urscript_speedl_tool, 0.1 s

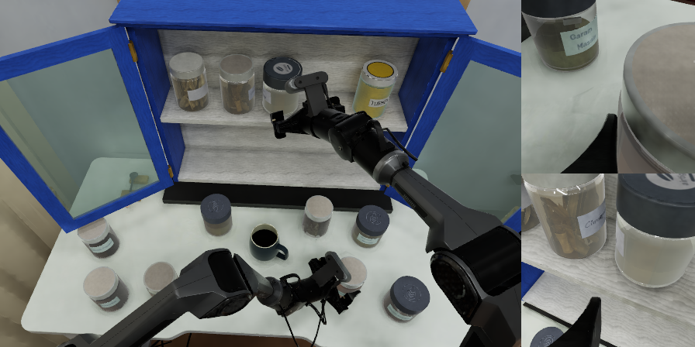R 80 522 581, -32 50 80, 93 0 37, 99. L 227 899 358, 80 47 39, 44 0 -90, 80. Camera 965, 0 79 62, 100 0 0

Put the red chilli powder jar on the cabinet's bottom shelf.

speedl(in_tool([0.009, 0.004, 0.004, 0.00, 0.00, 0.00]), a=5) # right
rq_move(1) # right
speedl(in_tool([0.000, 0.000, 0.000, 0.02, 0.02, 0.04]), a=5) # left
rq_move(115) # left
